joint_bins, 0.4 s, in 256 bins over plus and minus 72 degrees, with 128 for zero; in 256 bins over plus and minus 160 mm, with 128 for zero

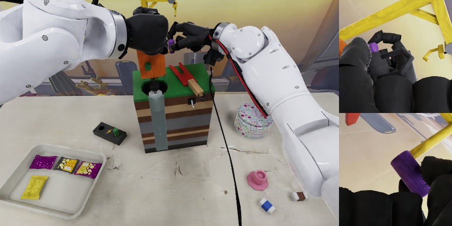R joints -32 -80 65 -47 -20 -20 32, 679 -9 350, -9 92 -38, -100 -10 0, 17, tips -27 -130 205, -16 -146 200, -30 -119 117, -5 -123 123, 0 -119 94. L joints 9 -44 -20 -110 99 -41 -9, 561 42 442, 86 14 -50, 16 -99 1, 26, tips -6 123 219, 0 151 207, -11 112 130, -3 124 111, 16 121 105. Camera 71 -10 673, 69 2 -72, -2 -100 -4

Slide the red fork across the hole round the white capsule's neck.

129 132 130 127 130 126 132 108 121 135 130 124 119 133 128 128 128 128 128 128 128 128 128 125 127 126 129 125 124 128 0 128 128 128 128 128 128 128 128 128 128 128 128 128 128 128
